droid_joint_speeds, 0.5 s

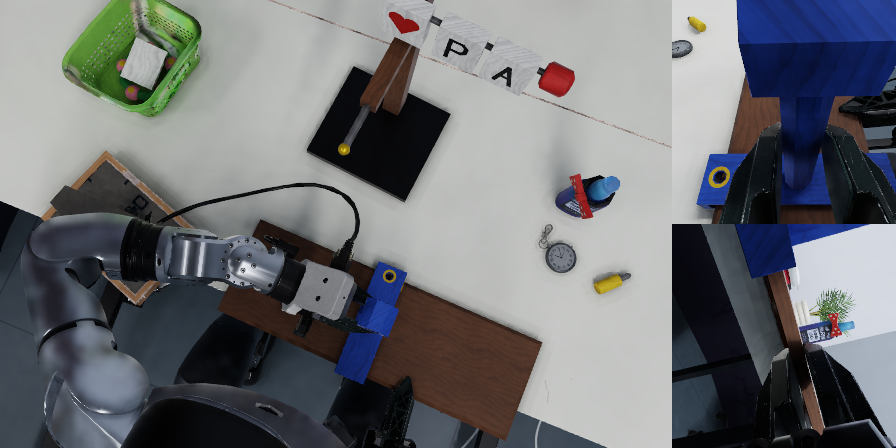R joints 46 -21 28 -11 -87 20 -49, 122 -136 10, 100 9 0, 0 2 100, 7. L joints -50 53 -64 -32 -51 19 -17, 180 -64 82, -1 -93 -37, -100 1 0, 20. Camera 133 -37 833, 18 7 -98, 37 -93 0

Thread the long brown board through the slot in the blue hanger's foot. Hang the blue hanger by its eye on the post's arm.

[-0.01, 0.00, 0.00, 0.01, 0.00, 0.00, -0.01, 1.00, 0.00, 0.00, 0.00, 0.00, 0.00, 0.00, 0.00, 1.00]
